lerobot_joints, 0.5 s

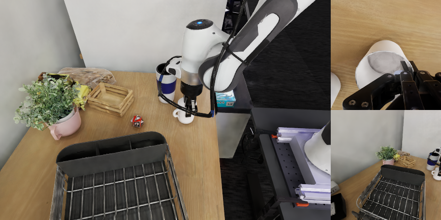R joints -2 15 -12 -139 7 154 -31, 479 -123 68, 1 1 -100, -18 98 1, 7. Camera 528 437 662, 4 -69 -72, -100 -6 0
{"j1.pos": -2.2, "j2.pos": 15.3, "j3.pos": -11.7, "j4.pos": -139.0, "j5.pos": 6.9, "j6.pos": 153.9, "j7.pos": -31.1, "grip.pos": 8}

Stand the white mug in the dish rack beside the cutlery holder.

{"j1.pos": 1.7, "j2.pos": -3.3, "j3.pos": -9.7, "j4.pos": -132.7, "j5.pos": -1.1, "j6.pos": 129.4, "j7.pos": -18.7, "grip.pos": 0}
